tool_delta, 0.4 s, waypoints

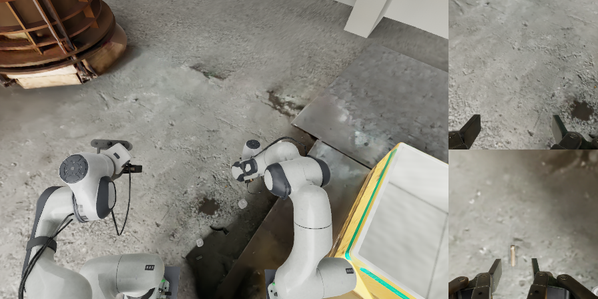R 154 1313 695, -1 100 -2, 33 -1 -94, 41. L -358 818 472, -1 86 51, 100 2 -2, 87. Camera 1353, 2 82 57, 100 -2 0

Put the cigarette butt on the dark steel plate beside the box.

R502494531501502502500
